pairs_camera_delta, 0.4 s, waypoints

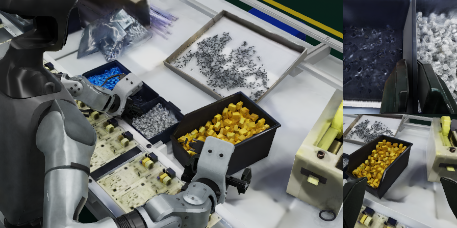R 102 93 876, 40 -36 84, 90 32 -30, 82. L -89 -4 1272, 57 21 79, 62 52 -59, 10. Camera 889, 0 -74 -67

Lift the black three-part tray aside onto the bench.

R: position x=+0 y=+0 z=+0 | L: position x=+4 y=-11 z=-3 rotation rx=+4.8 ry=-3.3 rz=+5.2 grip=-10
